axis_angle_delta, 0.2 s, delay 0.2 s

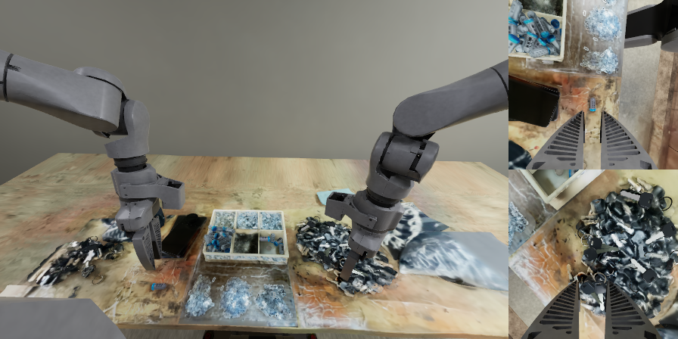R 89 -220 45, 0 0 -100, 77 -64 0, 46. L 72 274 94, -23 -1 -97, -97 -5 23, 28. Base. Camera -225 23 552, 84 1 -54, 1 -100 0

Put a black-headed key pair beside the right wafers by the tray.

right position: -0.2 1.8 3.5; rotation: 0.59 0.35 0.73 0.7; gripper: 4.2
left position: 0.0 0.0 0.0; rotation: -0.78 -0.33 -0.53 0.1; gripper: 3.0
base: 0.0 0.0 0.0
